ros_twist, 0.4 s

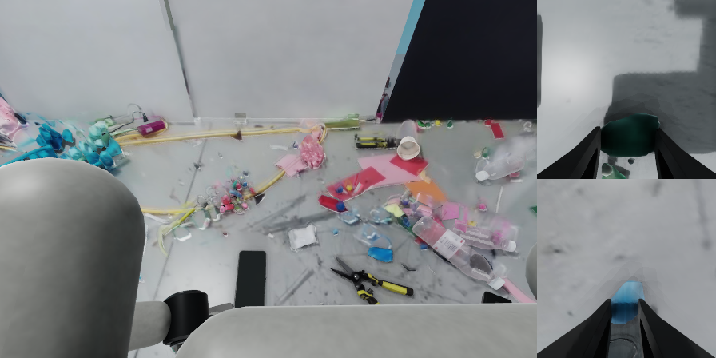R 197 -428 25, 14 21 -97, 82 -58 -1, 21. L 201 144 21, 1 -15 -99, -98 -18 2, 40. Base. Camera 64 60 676, 69 0 -72, -1 -100 0

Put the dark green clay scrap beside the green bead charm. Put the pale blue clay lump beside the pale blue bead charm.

right_twist: {linear: {x: -0.004, y: 0.000, z: -0.022}, angular: {x: 0.00, y: 0.00, z: 0.00}}
right_gripper: {position: 0.016}
left_twist: {linear: {x: 0.007, y: -0.005, z: -0.014}, angular: {x: 0.00, y: -0.02, z: 0.00}}
left_gripper: {position: 0.035}
cmd_vel: {linear: {x: 0.000, y: 0.000}, angular: {z: 0.000}}
